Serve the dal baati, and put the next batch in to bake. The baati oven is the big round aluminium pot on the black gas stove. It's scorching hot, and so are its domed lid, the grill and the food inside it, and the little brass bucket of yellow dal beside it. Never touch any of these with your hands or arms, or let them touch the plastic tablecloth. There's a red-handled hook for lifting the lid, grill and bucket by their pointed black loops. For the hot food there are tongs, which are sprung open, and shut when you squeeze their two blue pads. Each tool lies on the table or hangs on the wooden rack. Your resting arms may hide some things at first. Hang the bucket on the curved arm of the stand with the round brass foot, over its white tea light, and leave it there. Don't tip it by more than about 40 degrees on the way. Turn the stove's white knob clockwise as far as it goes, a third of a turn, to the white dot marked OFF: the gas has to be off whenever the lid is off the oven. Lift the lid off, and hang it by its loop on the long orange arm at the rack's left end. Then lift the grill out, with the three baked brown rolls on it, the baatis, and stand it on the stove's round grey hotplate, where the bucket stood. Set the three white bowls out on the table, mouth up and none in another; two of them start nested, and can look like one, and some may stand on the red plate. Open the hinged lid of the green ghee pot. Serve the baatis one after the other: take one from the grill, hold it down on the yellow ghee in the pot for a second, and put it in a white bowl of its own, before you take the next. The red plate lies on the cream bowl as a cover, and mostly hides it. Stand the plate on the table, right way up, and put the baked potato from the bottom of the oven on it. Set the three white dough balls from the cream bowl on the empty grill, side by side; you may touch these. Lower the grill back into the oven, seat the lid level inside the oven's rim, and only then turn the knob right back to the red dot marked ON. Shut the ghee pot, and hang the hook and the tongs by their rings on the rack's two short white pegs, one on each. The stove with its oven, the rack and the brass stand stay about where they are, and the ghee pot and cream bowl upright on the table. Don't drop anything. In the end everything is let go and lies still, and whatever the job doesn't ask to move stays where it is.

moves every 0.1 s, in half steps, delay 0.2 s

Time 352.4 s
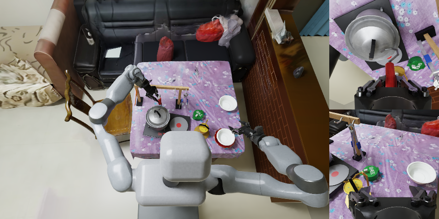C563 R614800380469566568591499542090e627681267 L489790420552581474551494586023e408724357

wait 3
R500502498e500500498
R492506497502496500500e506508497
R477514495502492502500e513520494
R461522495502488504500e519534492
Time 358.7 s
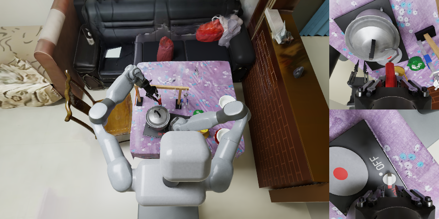C563 R500843376475595517435496424027e591713358 L489790420552581474551494586023e408724357

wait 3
R494518503
R489538507
R489550507498500500491
R491550507498500500491
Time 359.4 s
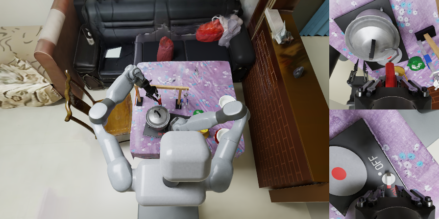C563 R498846377475595517435496424027e589715359 L489790420552581474551494586023e408724357

R493540507500500498494
R494532503
R496516502
R500508502
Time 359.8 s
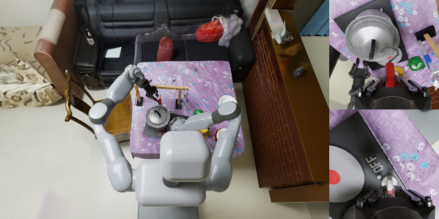C563 R497854378475595516435496424018e586720361 L489790420552581474551494586023e408724357

hold
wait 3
R500500500496514502500
R500500500493528505500
R500498500489546509500
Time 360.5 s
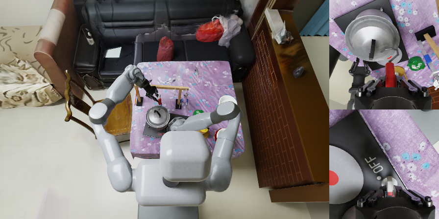C563 R497855378475596516432495427018e586722361 L489790420552581474551494586023e408724357

R500498500485558512500
R500500498484562514500
R500500498484566514500
R502500496481566512500
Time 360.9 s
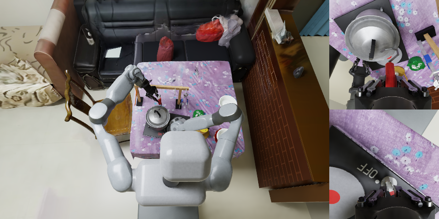C563 R496855378474595517408481465018e590728360 L489790420552581474551494586023e408724357

R502500498481566512500
R500500498483566512500
R500502498483564512500
R500502496484564514500
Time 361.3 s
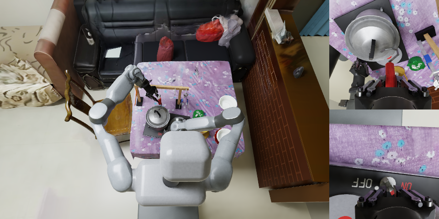C563 R497855378474595518404472509019e595735358 L489790420552581474551494586023e408724357

R500500496482566514500
R500500496482562514500
R498500496483560512500
R498502496489540509500
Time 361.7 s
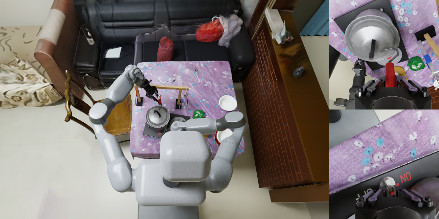C563 R497855378474595519423468555019e598743355 L489790420552581474551494586023e408724357

R498500496495520507500
R498500498497512504500
R498500498496510502500
R498500498496510502500
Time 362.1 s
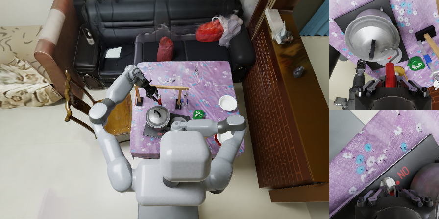C563 R497855378474595519438469572019e600749352 L489790420552581474551494586023e408724357

R498500498498508502500
R498500498498506502500
R498500498498506502500
R498500498498508502500
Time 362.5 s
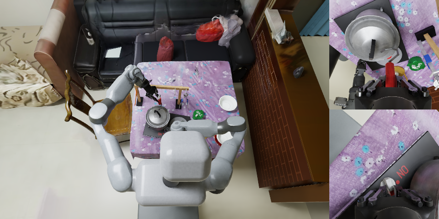C563 R497855378475595519442469576019e601750351 L489790420552581474551494586023e408724357

R498500498498508502500
R498500498496506502500
R498500498496506502500
R498500498498508502500
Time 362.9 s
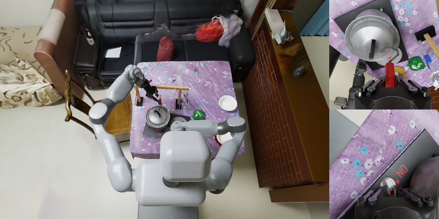C563 R497855378475595519447470579019e601751351 L489790420552581474551494586023e408724357

R498500498498508502500
R498500500498506500500e467414540
R498498500500504498500e464424535
R498498500502502500500
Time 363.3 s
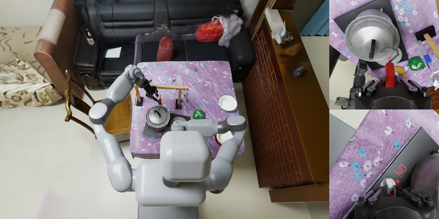C563 R497855378474595519453471583018e599745354 L489790420552581474551494586023e408724357

R498498500500504502500
R498498500498506502500e485472510
R498500498498506500500e481470512
R500500500498506500500
